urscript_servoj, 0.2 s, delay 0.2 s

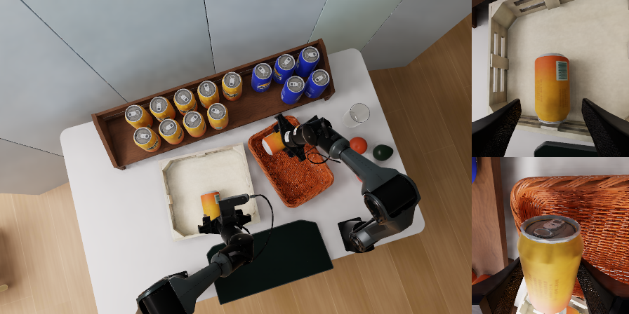R joints 17 106 -63 14 38 80, 356 -164 97, 21 24 -95, -93 -25 -27, 66. L joints -73 101 -44 38 56 -96, 175 106 101, 39 24 -89, -7 -96 -29, 76. Camera 187 45 1152, 14 -4 -99, -28 -96 0
servoj([0.3021, 1.8461, -1.0959, 0.2364, 0.6672, 1.3938]) # right
rq_move(87) # right
servoj([-1.2778, 1.7693, -0.7673, 0.6653, 0.9796, -1.6703]) # left
rq_move(60) # left

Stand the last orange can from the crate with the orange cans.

servoj([0.3354, 1.7963, -1.0932, 0.1724, 0.5552, 1.1986]) # right
rq_move(191) # right
servoj([-1.1884, 1.9052, -0.6773, 0.8466, 0.7833, -1.8378]) # left
rq_move(62) # left
